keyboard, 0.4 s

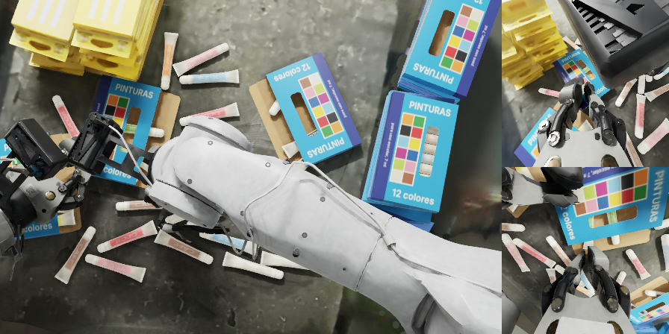R -122 1038 161, -31 94 14, 44 0 90, 4. L -205 1011 183, 67 42 62, 68 1 -74, 0. Camera 1051, 0 99 16, 100 0 0

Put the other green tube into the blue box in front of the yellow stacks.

R> d18 r14 w1 x1
